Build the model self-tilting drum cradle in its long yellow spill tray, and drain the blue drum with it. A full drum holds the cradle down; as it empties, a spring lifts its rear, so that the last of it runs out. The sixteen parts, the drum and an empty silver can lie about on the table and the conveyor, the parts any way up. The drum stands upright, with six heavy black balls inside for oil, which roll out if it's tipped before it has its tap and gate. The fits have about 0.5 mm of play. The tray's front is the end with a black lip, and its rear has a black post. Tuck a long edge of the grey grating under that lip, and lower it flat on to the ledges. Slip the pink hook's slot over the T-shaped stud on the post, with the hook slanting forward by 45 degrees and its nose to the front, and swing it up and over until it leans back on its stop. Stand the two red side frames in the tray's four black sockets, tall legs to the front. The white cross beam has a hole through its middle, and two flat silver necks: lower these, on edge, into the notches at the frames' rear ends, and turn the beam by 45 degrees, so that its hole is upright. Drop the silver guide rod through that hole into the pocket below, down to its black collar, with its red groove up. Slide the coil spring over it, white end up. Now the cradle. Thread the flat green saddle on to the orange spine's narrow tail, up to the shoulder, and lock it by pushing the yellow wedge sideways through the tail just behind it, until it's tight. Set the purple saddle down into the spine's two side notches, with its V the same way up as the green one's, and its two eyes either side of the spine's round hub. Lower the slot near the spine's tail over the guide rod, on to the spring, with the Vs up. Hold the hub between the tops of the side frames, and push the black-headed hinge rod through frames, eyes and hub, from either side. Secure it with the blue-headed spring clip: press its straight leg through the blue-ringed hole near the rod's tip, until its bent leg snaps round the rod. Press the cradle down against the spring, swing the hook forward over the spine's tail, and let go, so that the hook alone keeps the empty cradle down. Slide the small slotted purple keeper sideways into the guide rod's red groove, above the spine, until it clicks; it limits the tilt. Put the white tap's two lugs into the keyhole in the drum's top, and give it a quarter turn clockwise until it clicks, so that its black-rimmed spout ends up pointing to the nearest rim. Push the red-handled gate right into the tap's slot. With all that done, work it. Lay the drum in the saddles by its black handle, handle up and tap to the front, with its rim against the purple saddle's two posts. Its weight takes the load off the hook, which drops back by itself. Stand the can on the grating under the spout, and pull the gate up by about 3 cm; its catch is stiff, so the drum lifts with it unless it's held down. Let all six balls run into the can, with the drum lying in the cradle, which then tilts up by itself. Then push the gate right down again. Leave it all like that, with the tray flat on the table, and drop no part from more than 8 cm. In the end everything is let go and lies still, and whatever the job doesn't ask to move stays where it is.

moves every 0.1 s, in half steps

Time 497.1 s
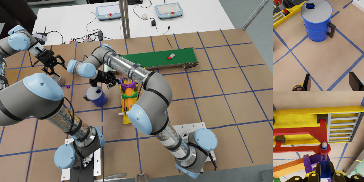C565 R467712368570571509489498599017 L374694376543585470444499417065

R500510500
R500508500
R500506500
R500504500
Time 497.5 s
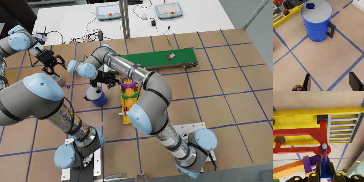C565 R467713368570571509489498599017 L374694376543585470444499417065

hold
hold
hold
hold
hold
R498500498
R499500496
R499500496
R499500496
R499500496
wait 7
R502502502500500502490
R502504502498500504490
